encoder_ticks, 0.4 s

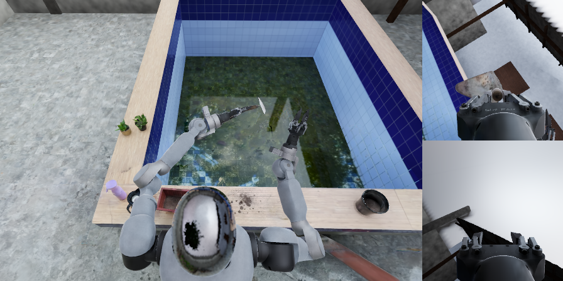R joints -55 54 20 99 -37 -21 35, 603 -440 540, 71 -30 63, -69 -17 70, 58. L joints 10 -76 21 -62 -108 27 10, 701 -199 452, 43 -90 6, -47 -17 86, 22. Camera -112 -18 1330, 56 1 -83, 2 -100 -1
1420,2667,2281,3176,1627,1804,2447,58,2161,1181,2291,1348,815,2353,2162,22

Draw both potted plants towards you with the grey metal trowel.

1427,2634,2355,3171,1667,1827,2420,58,2161,1181,2291,1348,815,2353,2162,0
